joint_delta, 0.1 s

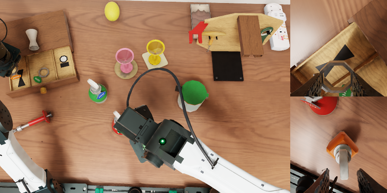R joints 58 78 66 -67 5 26, 158 -34 162, 17 11 -98, 52 -86 -1, 32. L joints 21 123 100 -59 -7 -46, 404 444 80, 8 19 -98, 93 -36 1, 36. Camera 47 -26 869, 32 1 -95, 3 -100 0

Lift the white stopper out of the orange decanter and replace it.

R501500468530500500501 L500500500500500500464
